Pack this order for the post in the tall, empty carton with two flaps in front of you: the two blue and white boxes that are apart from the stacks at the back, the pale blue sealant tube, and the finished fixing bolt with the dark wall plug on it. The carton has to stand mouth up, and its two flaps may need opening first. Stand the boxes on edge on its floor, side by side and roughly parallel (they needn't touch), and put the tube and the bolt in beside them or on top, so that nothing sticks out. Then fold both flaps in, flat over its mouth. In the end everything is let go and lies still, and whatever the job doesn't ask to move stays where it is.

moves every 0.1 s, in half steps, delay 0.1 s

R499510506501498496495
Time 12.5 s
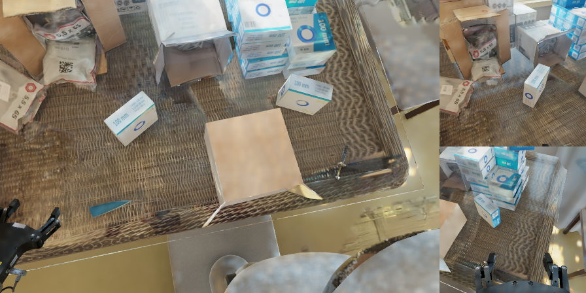C574 R647625293459558570586498552070e666631181 L432656255516558580598500480070e461622135

R499522512504496493495
R499528514504494491500
R497528512504494491500e495486486
R497528512504496491500e495486486
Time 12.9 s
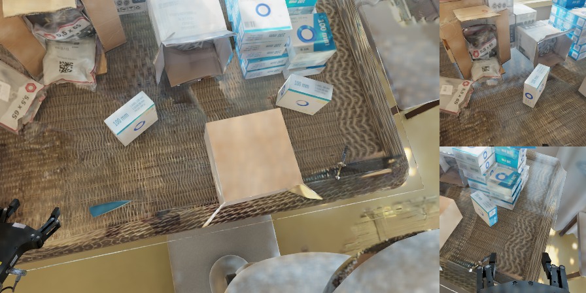C574 R646630296460558571583489555066e665631181 L432656255516558580598500480070e461622135

R498534510502496492500
R497530512502494492500
R498520510501496494500
R496520509501496494500
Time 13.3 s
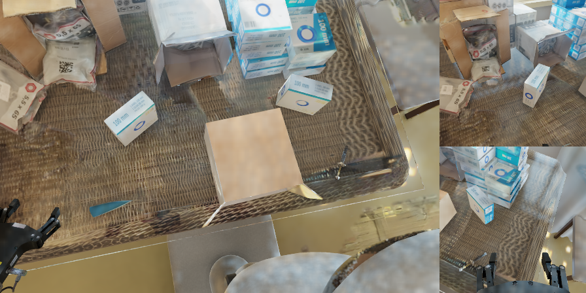C574 R646634298461559571581485556066e665630180 L432656255516558580598500480070e461622135

R493526511504494493500
R491528512504494493500
R493528511504494493500
R493528511504494491500e499516504
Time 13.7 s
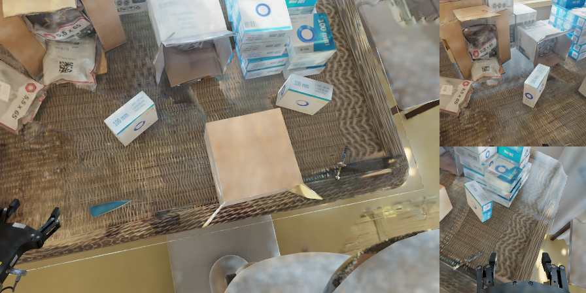C574 R645639300462559571578479559066e665631180 L432656255516558580598500480070e461622135

R493528513504494493500e499518506
R488524514506494493500
R492518508503496495500
R490520506503494495492
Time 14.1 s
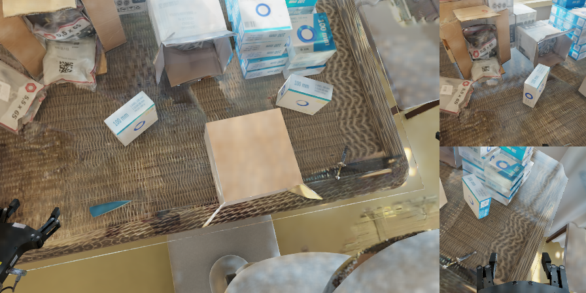C574 R644644302462559572574473561066e665632180 L432656255516558580598500480070e461622135

R491524510506494493492
R489528510506494493494
R487526509505494495500
R487526509505494495500
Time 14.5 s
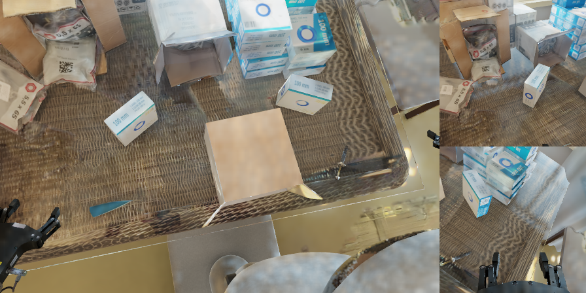C574 R643649304462557573570467563058e664633180 L432656255516558580598500480070e461622135

R489528510506494493500
R489528510504494493500
R490522508503496495500
R488522507505494495500
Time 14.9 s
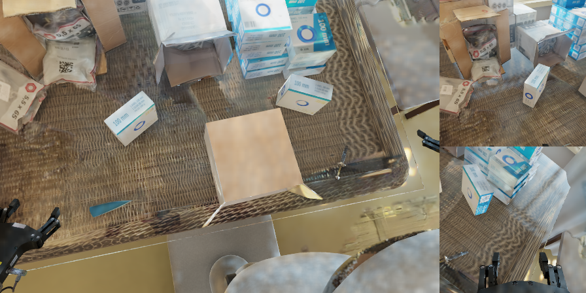C574 R641654306462557573567461564058e664633180 L432656255516558580598500480070e461622135

R486524507508494494500
R488528507508494494500
R486528507508494494500
R488526507506496493500
